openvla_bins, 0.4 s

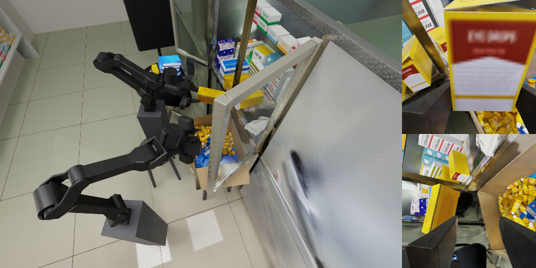R -17 3 745, 59 -32 74, -2 91 41, 37. L -10 -203 983, 94 26 22, -19 94 -28, 50. Camera 824, 0 -56 -83

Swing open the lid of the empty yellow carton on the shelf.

156 96 174 182 109 144 129 139 194 106 88 145 158 143
